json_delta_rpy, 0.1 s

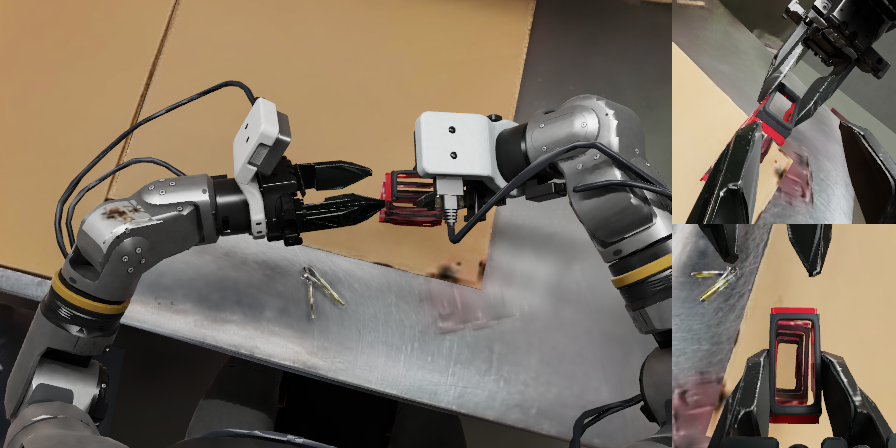R 299 -38 109, -10 60 -80, 98 21 3, 27. L 277 14 132, 37 -92 -12, -72 -36 59, 42. Camera 103 4 721, 23 5 -97, 21 -98 0

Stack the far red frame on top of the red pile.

{"right": {"position": {"x": 0.0, "y": -0.2, "z": -1.9}, "rotation": {"roll": -0.1, "pitch": 0.8, "yaw": -0.6}, "grip": 0.19}, "left": {"grip": 0.53}}
